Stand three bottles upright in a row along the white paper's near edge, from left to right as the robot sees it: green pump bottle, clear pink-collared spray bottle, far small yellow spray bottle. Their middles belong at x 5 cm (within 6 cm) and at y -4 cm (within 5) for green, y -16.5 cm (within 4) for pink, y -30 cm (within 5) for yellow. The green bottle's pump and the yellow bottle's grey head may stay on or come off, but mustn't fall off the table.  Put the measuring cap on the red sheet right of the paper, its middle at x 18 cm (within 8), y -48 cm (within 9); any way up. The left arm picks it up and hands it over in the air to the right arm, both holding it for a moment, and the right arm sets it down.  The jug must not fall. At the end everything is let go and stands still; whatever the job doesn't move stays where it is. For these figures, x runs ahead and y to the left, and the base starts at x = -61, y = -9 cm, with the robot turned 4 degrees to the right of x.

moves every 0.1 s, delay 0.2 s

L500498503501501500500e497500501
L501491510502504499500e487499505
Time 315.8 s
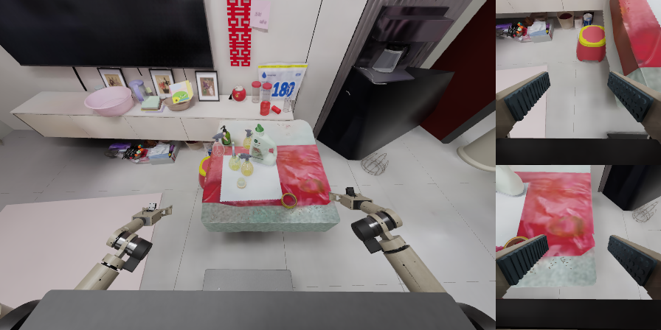C552 R614683347505576565600496497077e618633232 L392703341498575566600504498076e385635225 E500553

L502483518504507499500e475497510
L502475524506510499500e464493513
L503470525507513499500e455489517
L505466525507515499500e450483520
L505464521505517499500e448477524
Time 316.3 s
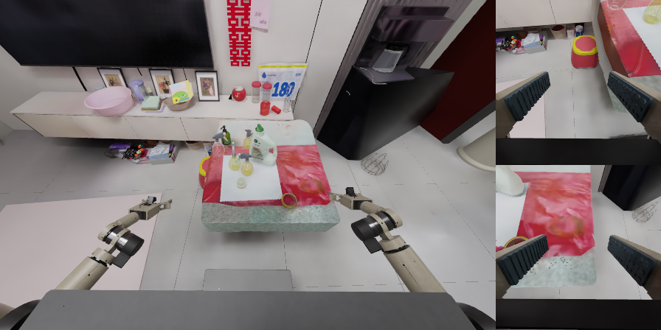C552 R614683347505576565600496497077e618633232 L394693351511569571599502483076e371631231 E500553

L505463516504517500500e447470525
L504465510503515500500e448464524
L502468504501514500500e453459522
L499471499500513500500e458456520
L496474496499511501500e465456517
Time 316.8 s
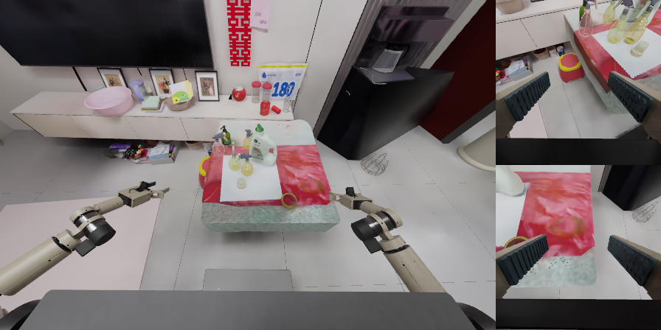C552 R614683347505576565600496497077e618633232 L397674358535564568589501454076e345615243 E500553

L493479494498508501500e472459514
L493483494498506501500e479464510
L494488495498504501500e486473507
L496493498e492484504
L498497499e497494501
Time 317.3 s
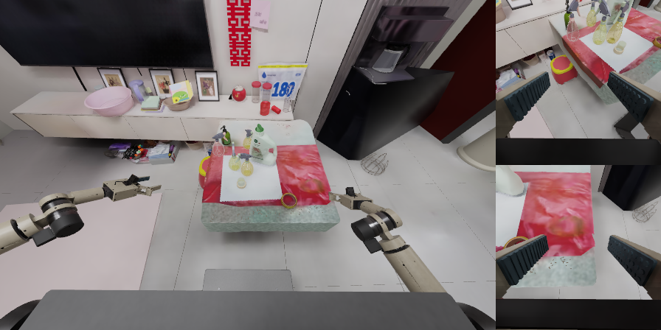C552 R614683347505576565600496497077e618633232 L394663354544567560581500442076e330596251 E500553

hold
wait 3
B504498496
B509496492
B513494489
B516492488
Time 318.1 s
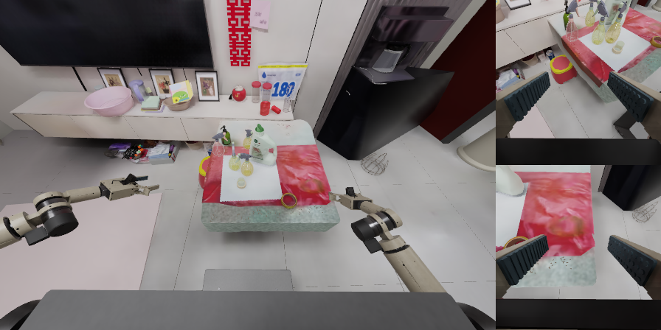C552 R614683347505576565600496497077e618633232 L394663355544567560581500441076e329593253 E500553

B517491487
B517490487
B517490487
B517490487
B518490487
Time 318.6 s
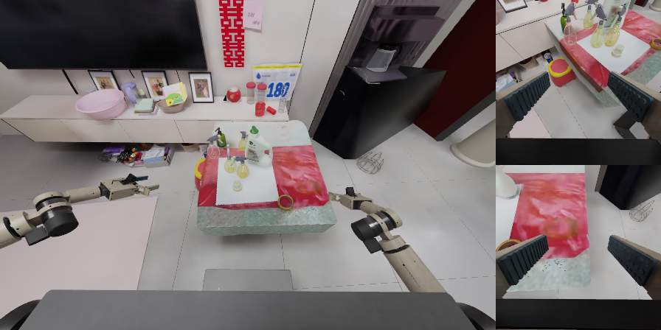C553 R614681346504576565600496499077e620631231 L394661350543567561582500443076e330591246 E500553

B518490487
B518490487
B518491487
B517491487
B517491487
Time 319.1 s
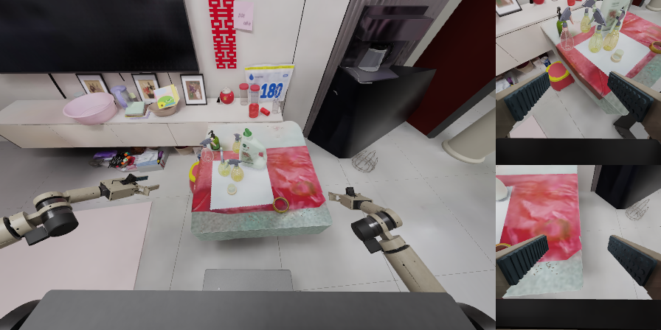C552 R611683345504576565600496498077e615633230 L391662351544567560581500442076e326592248 E500553

B517491487
B517490487
B518490487
B518490487
B518490487
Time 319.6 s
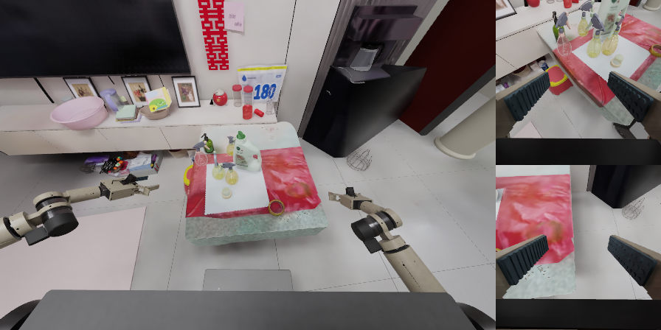C552 R610679343504576565600496498077e614629228 L390659350544567560581500441076e325589247 E500553

B518491487
B517491487
B517491487
B517491487
B518490487
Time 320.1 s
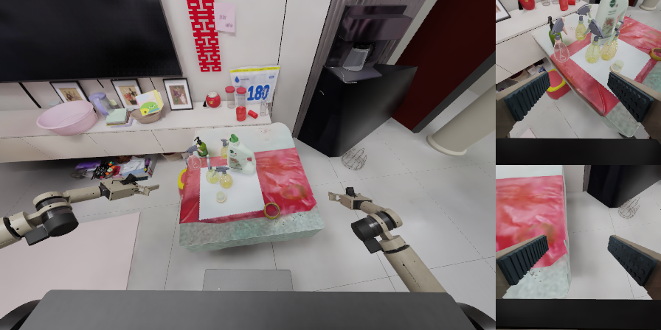C553 R613682347504576565600496498077e617632231 L393661353544567560581500442076e328591250 E500553

B518490487
B518490487
B518490487
B517491487
B517491487
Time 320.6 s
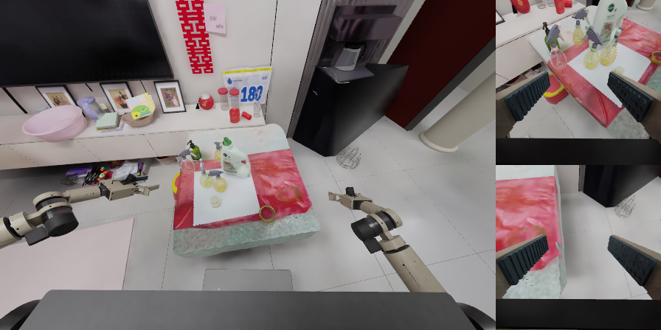C552 R608681347504576565600496498077e612632232 L388661354544567560581500442076e323591250 E500553

B517491487
B518491487
B518490487
B518490487
B518490487
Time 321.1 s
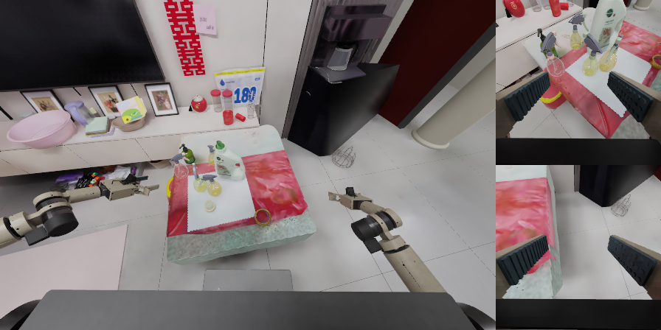C553 R609684343504576565600496498077e614634228 L389663349543567560581500442076e324593245 E500553

B518491487
B518491487
B517491487
B517491487
B517491487
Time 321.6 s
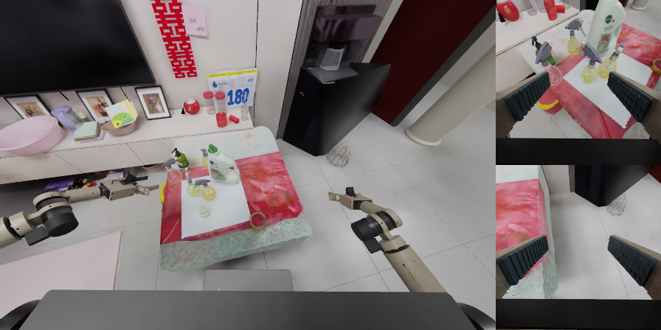C553 R615684343505576565600496497077e618634228 L395664351544567560581500441076e329594249 E500553

B518491487
B518490487
B518490487
B518490487
B518491487
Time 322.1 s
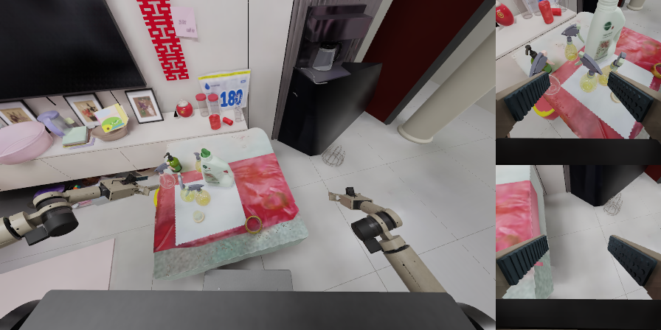C553 R613685342504576565600496498077e617635227 L393665348544567560581500442076e328595245 E500553

B518494489
B519496491
B519499493
B519500494
B519501494
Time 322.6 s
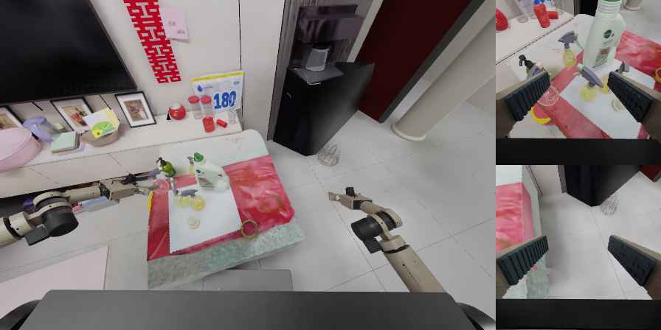C553 R613684347504576565600496498077e618634232 L393663352543567560581500442076e329593248 E500553

B519501494
B519501494
B519501494
B520501494
B520501494
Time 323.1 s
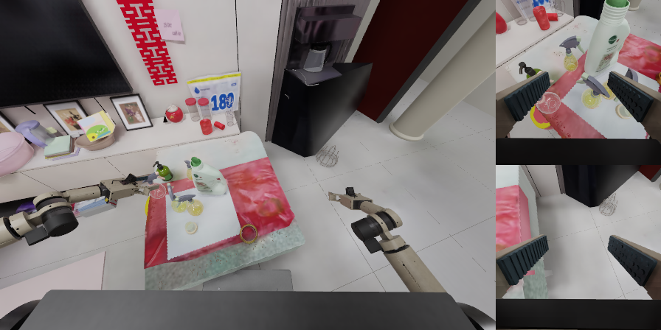C553 R611684343504576565600496498077e616635228 L391664348543567560581500442076e326594245 E500553

B520501494
B520501494
B519501494
B519501494
B519501494
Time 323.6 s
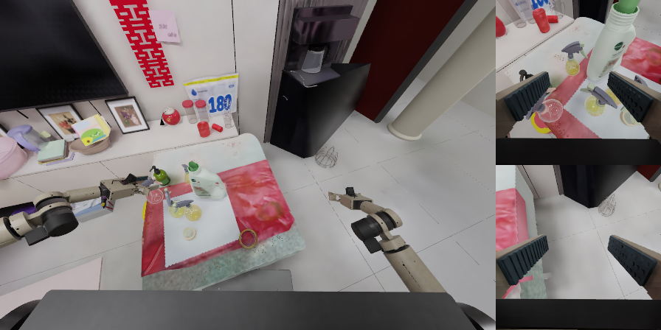C553 R614682344504576565600496498077e619632228 L394661349543567560581500442076e330592245 E500553

B519501494
B519501494
B519501494
B520501494
B520501494
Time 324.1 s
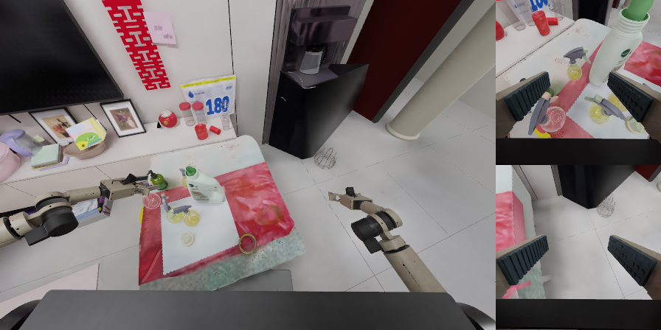C553 R612679344504576565600496498077e616629228 L392658350544567560581500442076e327589246 E500553

B520501494
B520501494
B519501494
B519501494
B514500495
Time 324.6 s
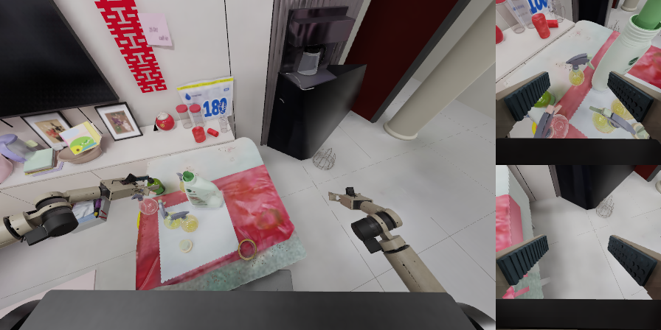C552 R612683348504576565600496499077e617633233 L392662353543567561582500442076e328592249 E500553

B510500497
B505499498
hold
hold
hold
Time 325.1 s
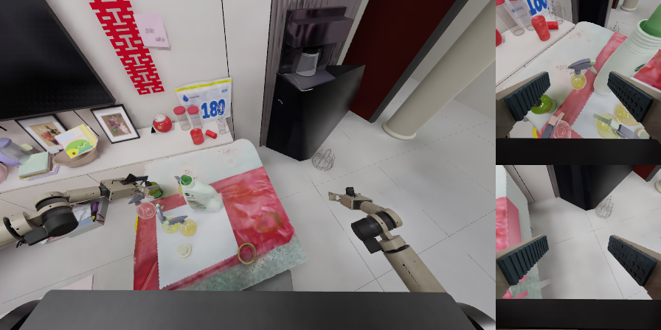C552 R612681343505576565600496497077e615631228 L392660351544567560581500441076e327591249 E500553

hold
L500506502e502502503
L500519507499501501500e507508510
L502532513498502501500e514514518
L507537517498502501500e519516524
L511534517498503502500e521514526
L512527515499503502500e519511524
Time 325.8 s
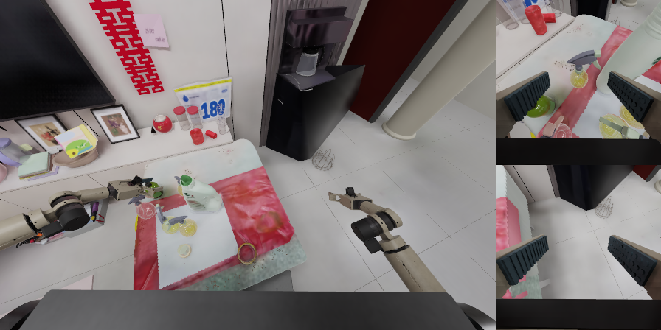C552 R612681343505576565600496497077e615631228 L393674355544569557580499439076e331595254 E500553

L509515511e512505516
L504505505e505502507
hold
hold
hold
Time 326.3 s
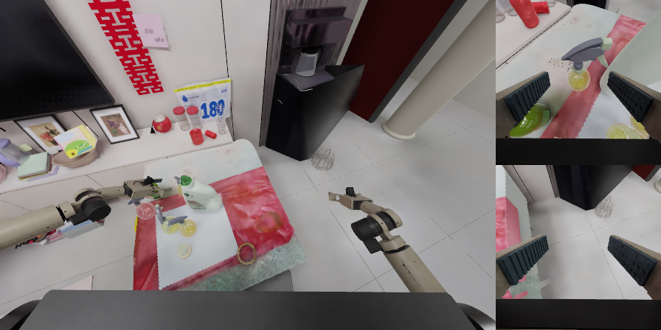C552 R612681343505576565600496497077e615631228 L396681359544571555578500437076e337599261 E500552

hold
L503504503500501500470
L505508506500501500470
L505508508500500500477
L506508508500500500494
L506508508
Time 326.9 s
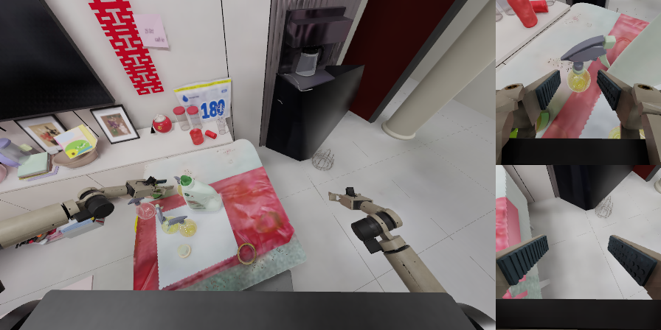C552 R612681343505576565600496497077e615631228 L398684361545571555578500437046e340599264 E500552

L506509507
L506509507
L506508508
L506508508
L506508508e515510505
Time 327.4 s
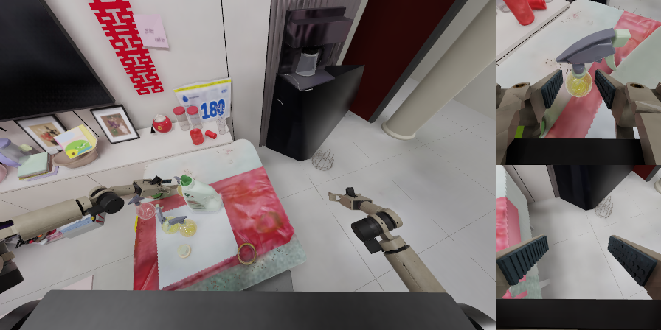C552 R612681343505576565600496497077e615631228 L401689365545571555577500437046e345602269 E500552

L506508508e516511503
L506508506
L504504504
L504504504
L504506506
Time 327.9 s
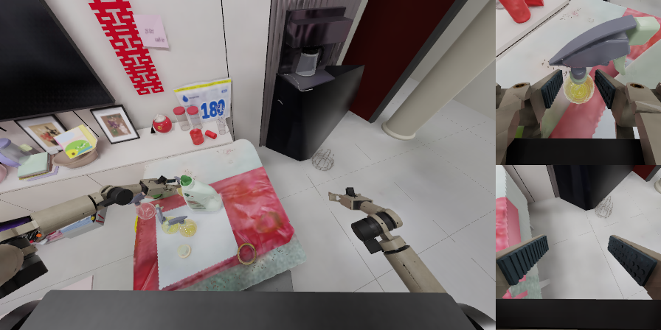C552 R612681343505576565600496497077e615631228 L404694369545571555577500437046e352605272 E500552

L503503505
L502500502500501500460
L500500500500501500460
L500499501500500500465
L500500500500500500472
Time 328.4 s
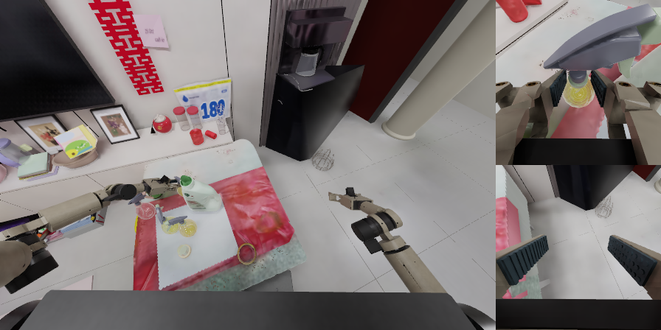C552 R612681343505576565600496497077e615631228 L405695370545571554577500436029e354605274 E500552

L500500500500500500472
L500500500500500500472
L500495500
L500490500
L500490500
L500490500
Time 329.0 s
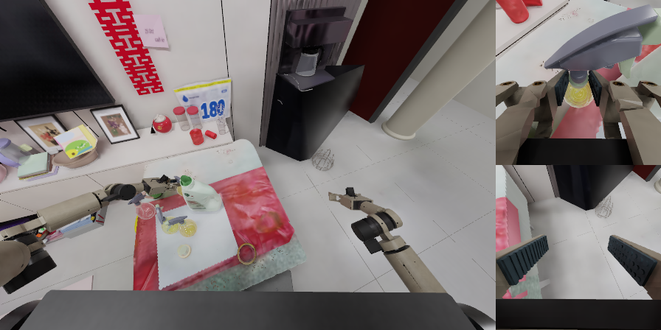C552 R612681343505576565600496497077e615631228 L405693370545571554577500436029e353605273 E500552

L500490500e496502494
L500491500e497503494
L500491500
L499491500
L500495500
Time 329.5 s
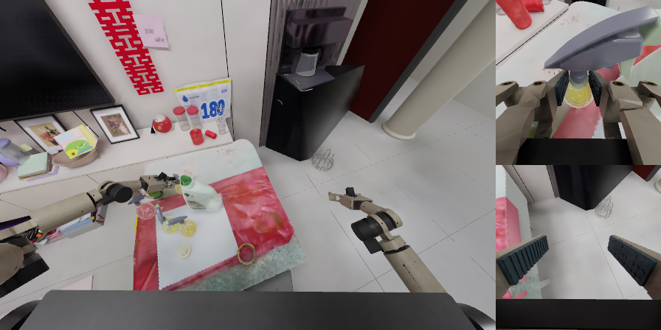C552 R612681343505576565600496497077e615631228 L405688370545571554577500436029e351604272 E500552

hold
hold
hold
L506495506501501500490e504501503
L525480519503504501490e515501513
L547461534506509502490e529499524
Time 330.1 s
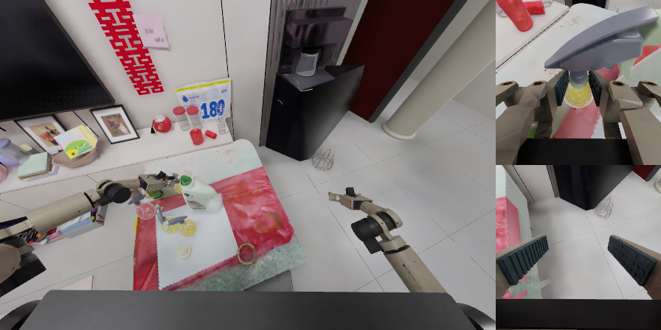C552 R612681343505576565600496497077e615631228 L406686371545571554577500436029e353603274 E500552

L564445542508512502490e541495533
L575433542510514502490e548489537
L578427534510516503490e551482536
L573430523508515503490e548478531
L558441514507512503490e539479523
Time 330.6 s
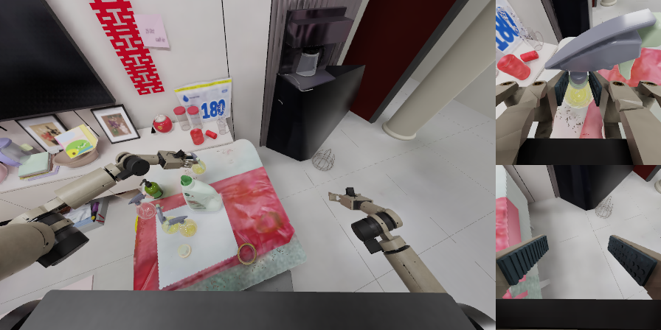C552 R612681343505576565600496497077e615631227 L441657389555566552558515420029e371600287 E500552

L535464506504508502490e524486513
L513486502502503500490e509494504
L502496501
hold
hold
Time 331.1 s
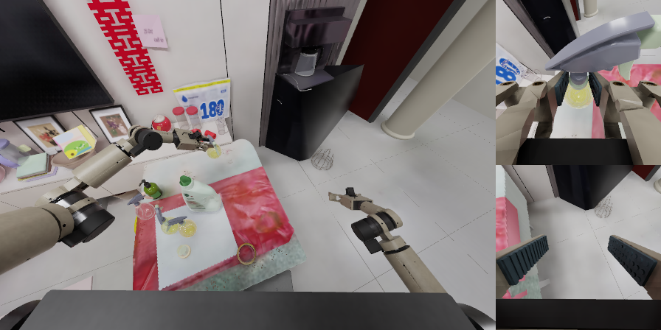C552 R612681343505576565600496497077e615631227 L457640393559564549548522415029e385595294 E500552

hold
L503505496e502503498
L512517485499502501490e506513493
L524532470497504503490e512524486
L533541458497505503490e516533479
L539544449497505501490e518540470
L541542443497504500490e520542463
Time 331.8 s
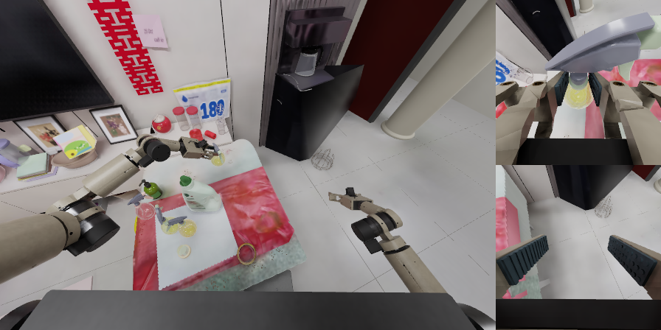C552 R612681343505576565600496497077e615631227 L467652381559567545543521412029e389603287 E500552

L539534442498502499490e520539459
L534526445498500498490e520535456
L528518452498499497490e520528457
L522510461498498497490e517521462
L514506472499498497490e512514471
